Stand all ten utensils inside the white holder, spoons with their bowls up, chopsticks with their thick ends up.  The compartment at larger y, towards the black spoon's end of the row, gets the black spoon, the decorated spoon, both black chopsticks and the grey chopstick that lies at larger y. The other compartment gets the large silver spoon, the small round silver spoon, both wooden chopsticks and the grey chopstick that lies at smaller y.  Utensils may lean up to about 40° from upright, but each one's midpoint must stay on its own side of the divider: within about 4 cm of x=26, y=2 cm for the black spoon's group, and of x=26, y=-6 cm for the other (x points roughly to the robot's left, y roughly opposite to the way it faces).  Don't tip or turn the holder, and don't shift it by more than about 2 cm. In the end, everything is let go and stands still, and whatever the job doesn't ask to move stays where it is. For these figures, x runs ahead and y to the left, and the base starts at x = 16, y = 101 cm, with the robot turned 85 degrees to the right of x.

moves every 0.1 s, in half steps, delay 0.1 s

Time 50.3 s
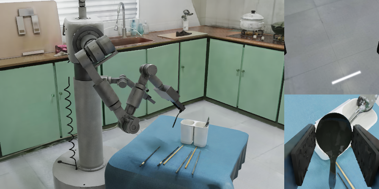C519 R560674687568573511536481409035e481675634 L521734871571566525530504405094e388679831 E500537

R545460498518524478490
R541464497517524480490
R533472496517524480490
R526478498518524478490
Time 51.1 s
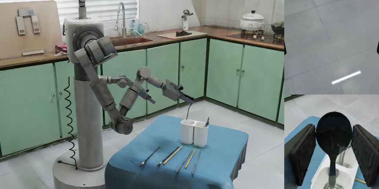C519 R573663686589546498497502400035e469678639 L521734871571566525530504405094e388679831 E500537

R498502499506508494490
Re485502506
hold
hold
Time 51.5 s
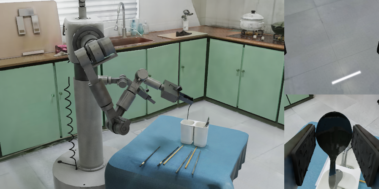C519 R572664686590543496492507401035e465678640 L521734871571566525530504405094e388679831 E500537

hold
hold
R500510500
R499518502
R497524501
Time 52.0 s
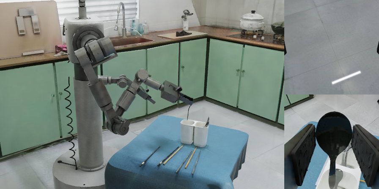C519 R572665687590543496492507401035e464679640 L521734871571566525530504405094e388679831 E500537

R496524501
R496524499
R498524499
R497524501
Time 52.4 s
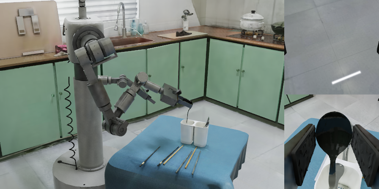C519 R572670687590543496492507401035e461679638 L521734871571566525530504405094e388679831 E500537

R497524501
R497524501
R498522499e478502497
R496524501e477502499
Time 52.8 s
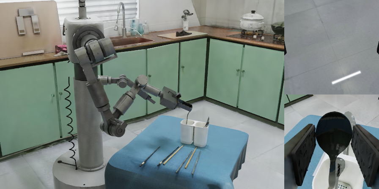C519 R571675687590543496492507401035e458680636 L521734871571566525530504405094e388679831 E500537

R496526499
R497524501
R498522499
R496522499
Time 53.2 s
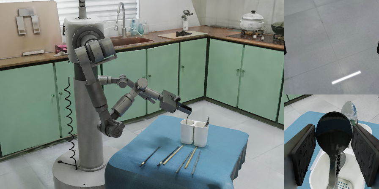C519 R571680687590543496492507401035e455680635 L521734871571566525530504405094e388679831 E500537

R496524501
R497524501
R497524501
R498524499
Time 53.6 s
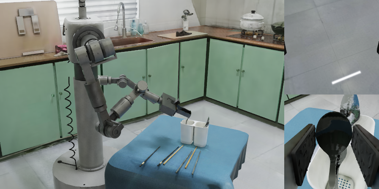C519 R570685688590543496492507401035e453680634 L521734871571566525530504405094e388679831 E500537

R498524499
R497524501
R496524501
R498512499500500500514
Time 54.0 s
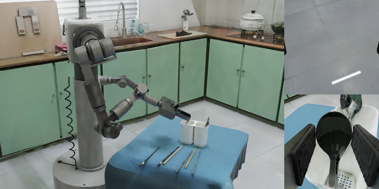C519 R570690688590543496492507401035e452680633 L521734871571566525530504405094e388679831 E500537

R500504500500500500511
R500500500500500500508
hold
hold
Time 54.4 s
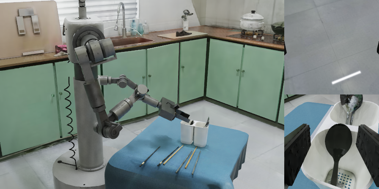C519 R570691688590543496492507401046e451680632 L521734871571566525530504405094e388679831 E500537

hold
R481484500
R461470502
R453456483503506503481
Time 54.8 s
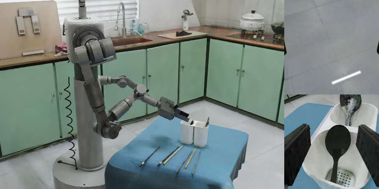C519 R567689688591542496493507401046e450680632 L521734871571566525530504405094e388679831 E500537

R452446461508512507481
R473466472507508504495e475498517
R494492494e486498512
hold
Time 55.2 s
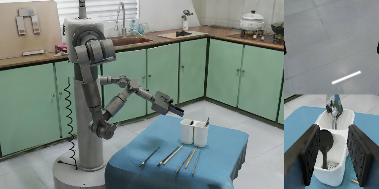C519 R560681682589545492487510401026e444680634 L521734871571566525530504405094e388679831 E500537

hold
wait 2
R506504489501504503500e505500504
R521518461502514507500e516500503
R539536418506526513500e531500502
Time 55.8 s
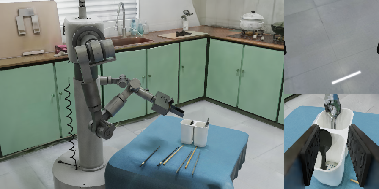C519 R561682680588546491484510402026e445680635 L521734871571566525530504405094e388679831 E500537

R554550381511538516500e542498499
R556562348515548520500e556496497
R550566329520558523500e566494496
R536568318527566526500e577490498
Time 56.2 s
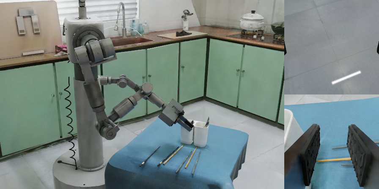C519 R571695653575560470454515413026e454679635 L521734871571566525530504405094e388679831 E500537

R518568323534570524500e580486494
R500566338541572524500e583482491
R486562363544572525500e585478490
R475552395549570522500e585474490
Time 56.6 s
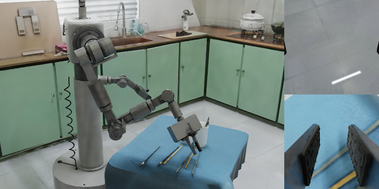C519 R573710617541581459414520453026e471676634 L521734871571566525530504405094e388679831 E500537

R470544429552566521500e580472488
R473534460553560519500e574470486
R478520484549554516500e566470486
R485508501544544512500e555472486
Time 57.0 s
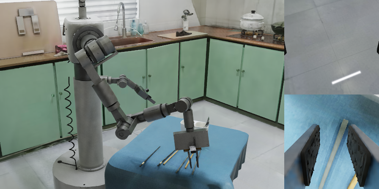C519 R567720604511598481401513506026e487671632 L521734871571566525530504405094e388679831 E500537

R492500512539534511500e545476490
R496496513529524507500e535480490
R499496508518514504500e519488494
R501498503506506502500e507496498
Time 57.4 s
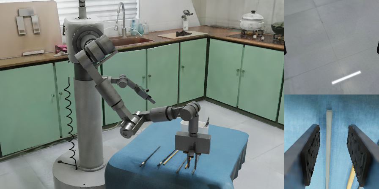C519 R565720605503600504404501530026e495667630 L521734871571566525530504405094e388679831 E500537

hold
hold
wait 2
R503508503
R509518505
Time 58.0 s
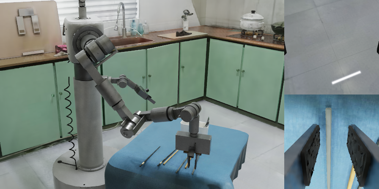C519 R565721606502600506405500531026e496666629 L521734871571566525530504405094e388679831 E500537

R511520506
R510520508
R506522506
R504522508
